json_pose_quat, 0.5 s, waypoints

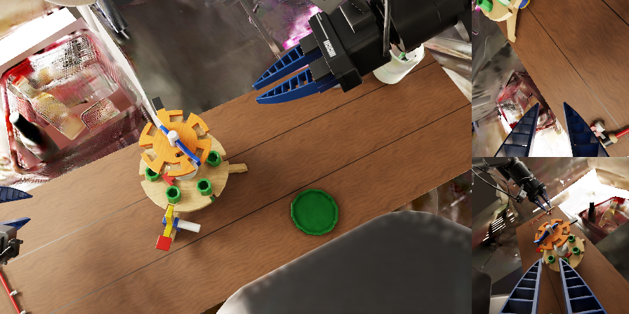R 354 -138 419, 13 88 -46, 87 -32 -37, 24. L 423 251 255, 17 -50 -85, -71 53 -46, 34. Camera 131 19 878, 32 -16 -93, -45 -89 0
{"right": {"position": [0.354, -0.138, 0.419], "rotation": [0.414, -0.751, -0.410, -0.311], "gripper": 0.024}, "left": {"position": [0.423, 0.251, 0.255], "rotation": [0.027, 0.400, -0.874, 0.276], "gripper": 0.034}}

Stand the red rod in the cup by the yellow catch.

{"right": {"position": [0.358, -0.185, 0.410], "rotation": [0.326, -0.713, -0.383, -0.488]}, "left": {"position": [0.438, 0.311, 0.235], "rotation": [-0.011, 0.244, -0.959, 0.143], "gripper": 0.033}}
